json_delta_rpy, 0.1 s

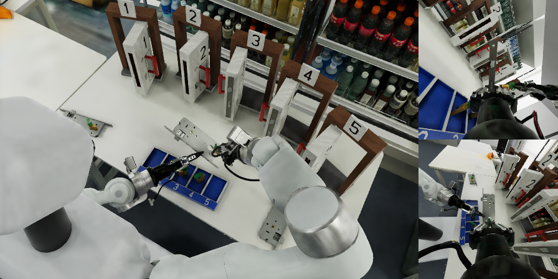R 473 -96 194, 21 61 -76, 98 -9 20, 9. L 465 -30 112, 86 -50 -4, -22 -44 87, 20. Camera -13 -343 1179, 44 25 -86, 50 -87 0

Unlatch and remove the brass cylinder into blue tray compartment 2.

{"right": {"position": {"x": -3.2, "y": 7.1, "z": -3.2}, "rotation": {"roll": -1.0, "pitch": 1.3, "yaw": -1.7}, "grip": 0.00}, "left": {"position": {"x": 4.1, "y": 8.1, "z": 0.7}, "rotation": {"roll": 2.5, "pitch": -0.7, "yaw": 0.5}, "grip": 0.00}}
